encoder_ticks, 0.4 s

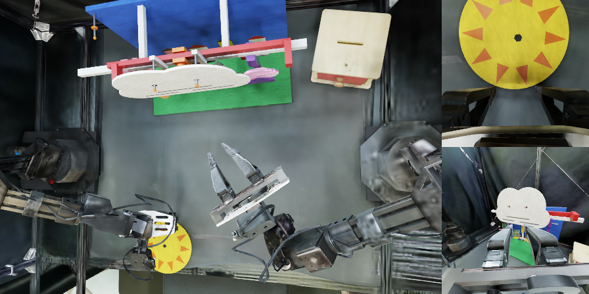R joints 31 0 31 80 -93 -59, 17 -77 326, 82 54 17, 55 -83 0, 24. L joints -24 11 31 -13 42 73, -168 159 12, -17 0 -99, -2 100 0, 57. Camera 1 -209 875, 5 23 -97, 1 -97 -23
2396,2045,2399,2960,985,1380,24,1772,2171,2404,1899,2531,2882,57

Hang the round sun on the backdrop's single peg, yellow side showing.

2396,2045,2399,2960,985,1380,24,1728,2190,2375,1905,2531,2836,57
